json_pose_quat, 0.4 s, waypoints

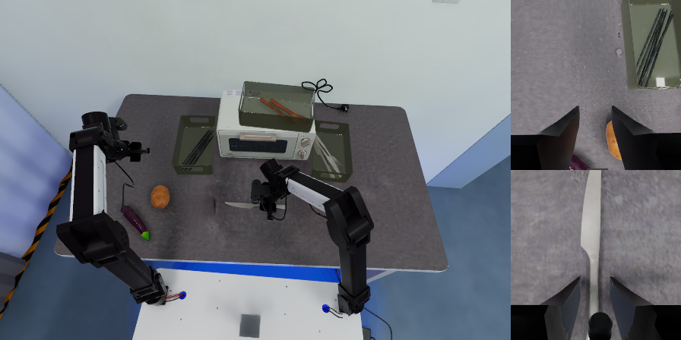R 325 -22 13, 1 33 -94, 100 -2 1, 30. L 398 418 205, 47 -1 -88, 0 -100 0, 35. Camera -90 8 939, 52 0 -85, 4 -100 2
{"right": {"position": [0.325, -0.022, 0.013], "rotation": [0.113, -0.702, -0.692, -0.122], "gripper": 0.030}, "left": {"position": [0.398, 0.418, 0.205], "rotation": [0.003, 0.970, -0.001, 0.244], "gripper": 0.035}}

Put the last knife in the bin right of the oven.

{"right": {"position": [0.320, -0.022, 0.011], "rotation": [0.121, -0.701, -0.694, -0.114], "gripper": 0.000}, "left": {"position": [0.397, 0.418, 0.205], "rotation": [0.003, 0.970, -0.002, 0.244]}}
